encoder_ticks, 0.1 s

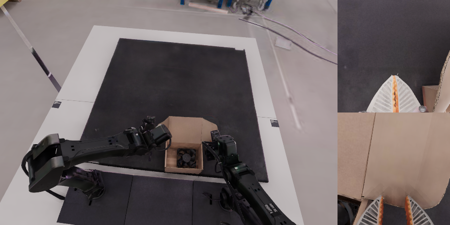R joints 24 43 13 -13 1 -1, 237 -203 105, 70 22 -68, 31 -95 2, 22. L joints -57 80 49 -34 -32 -51, 244 67 144, 64 -2 -77, -1 -100 2, 0. Camera -99 -18 885, 53 2 -85, 8 -100 3
2319,2542,2199,1903,2062,2041,22,1400,2962,2611,1666,1679,1472,0

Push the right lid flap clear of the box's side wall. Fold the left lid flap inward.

2164,2441,2220,1777,1799,1805,22,1354,3061,2722,1579,1627,1390,0
